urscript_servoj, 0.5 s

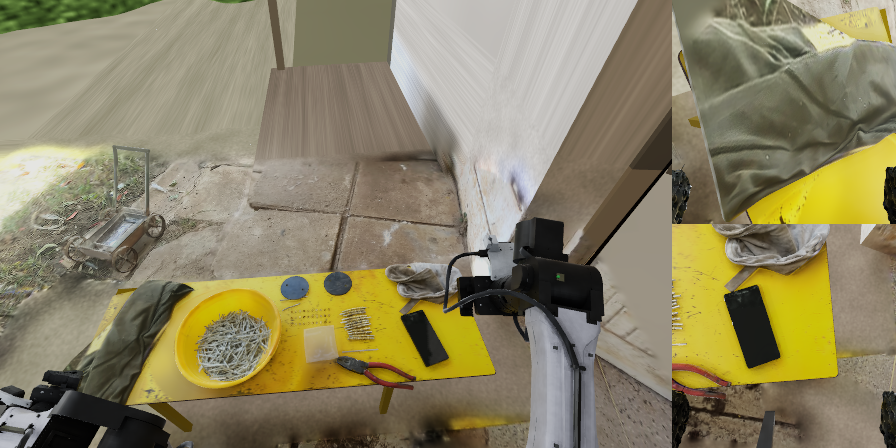R joints -14 77 99 -85 -5 -13, 272 -278 307, 47 -2 -88, -1 -100 2, 94. L joints 82 95 63 -32 36 -9, 154 587 114, 64 26 -73, 77 -25 59, 94. Camera -78 -4 871, 70 2 -71, 1 -100 -2
servoj([-0.2443, 1.3378, 1.7310, -1.4798, -0.0943, -0.2228]) # right
rq_move(0) # right
servoj([1.4296, 1.6569, 1.1082, -0.5590, 0.6248, -0.1492]) # left
rq_move(0) # left

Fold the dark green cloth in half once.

servoj([1.4453, 1.7064, 1.0712, -0.4450, 0.6601, -0.2433]) # left
